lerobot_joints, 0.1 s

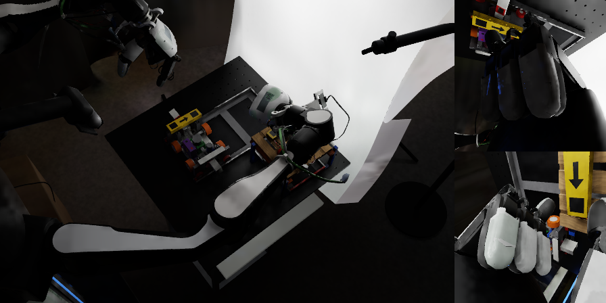R joints -7 -89 124 -111 79 -7, 558 -115 131, -10 3 -99, 0 -100 -3, 39, tips 36 103 71, 38 39 77, 23 74 6, 39 72 -7, 54 70 -20. L joints -16 -52 71 -6 72 60, 369 200 195, -69 -48 -54, 72 -39 -57, 87, tips 30 -130 77, 33 -17 81, 19 -74 13, 34 -73 0, 48 -73 -14. Camera 27 -540 1142, 33 39 -86, 76 -65 0
{"right_j1.pos": -6.6, "right_j2.pos": -88.8, "right_j3.pos": 123.8, "right_j4.pos": -111.4, "right_j5.pos": 78.7, "right_j6.pos": -7.1, "right_grip.pos": 41, "right_thumb_x.pos": 35.9, "right_thumb_y.pos": 103.3, "right_thumb_z.pos": 71.1, "right_index_x.pos": 37.5, "right_index_y.pos": 39.0, "right_index_z.pos": 76.7, "right_middle_x.pos": 23.1, "right_middle_y.pos": 74.3, "right_middle_z.pos": 5.9, "right_ring_x.pos": 38.7, "right_ring_y.pos": 72.3, "right_ring_z.pos": -6.8, "right_little_x.pos": 54.2, "right_little_y.pos": 70.4, "right_little_z.pos": -19.5, "left_j1.pos": -15.8, "left_j2.pos": -52.4, "left_j3.pos": 70.9, "left_j4.pos": -6.1, "left_j5.pos": 71.8, "left_j6.pos": 59.7, "left_grip.pos": 91, "left_thumb_x.pos": 30.2, "left_thumb_y.pos": -129.6, "left_thumb_z.pos": 76.6, "left_index_x.pos": 32.6, "left_index_y.pos": -17.3, "left_index_z.pos": 81.4, "left_middle_x.pos": 19.3, "left_middle_y.pos": -73.6, "left_middle_z.pos": 13.4, "left_ring_x.pos": 34.1, "left_ring_y.pos": -73.3, "left_ring_z.pos": -0.5, "left_little_x.pos": 48.4, "left_little_y.pos": -72.9, "left_little_z.pos": -14.4}

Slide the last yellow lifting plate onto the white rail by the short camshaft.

{"right_j1.pos": -8.0, "right_j2.pos": -89.5, "right_j3.pos": 124.8, "right_j4.pos": -110.4, "right_j5.pos": 78.4, "right_j6.pos": -7.8, "right_grip.pos": 37, "right_thumb_x.pos": 35.9, "right_thumb_y.pos": 104.0, "right_thumb_z.pos": 71.2, "right_index_x.pos": 37.5, "right_index_y.pos": 38.3, "right_index_z.pos": 76.8, "right_middle_x.pos": 23.1, "right_middle_y.pos": 74.3, "right_middle_z.pos": 5.8, "right_ring_x.pos": 38.7, "right_ring_y.pos": 72.3, "right_ring_z.pos": -6.9, "right_little_x.pos": 54.2, "right_little_y.pos": 70.4, "right_little_z.pos": -19.5, "left_j1.pos": -15.8, "left_j2.pos": -52.4, "left_j3.pos": 70.9, "left_j4.pos": -6.1, "left_j5.pos": 71.8, "left_j6.pos": 59.7, "left_grip.pos": 97, "left_thumb_x.pos": 30.3, "left_thumb_y.pos": -129.3, "left_thumb_z.pos": 76.6, "left_index_x.pos": 32.7, "left_index_y.pos": -17.9, "left_index_z.pos": 81.4, "left_middle_x.pos": 19.3, "left_middle_y.pos": -73.6, "left_middle_z.pos": 13.4, "left_ring_x.pos": 34.0, "left_ring_y.pos": -73.3, "left_ring_z.pos": -0.6, "left_little_x.pos": 48.4, "left_little_y.pos": -72.9, "left_little_z.pos": -14.4}
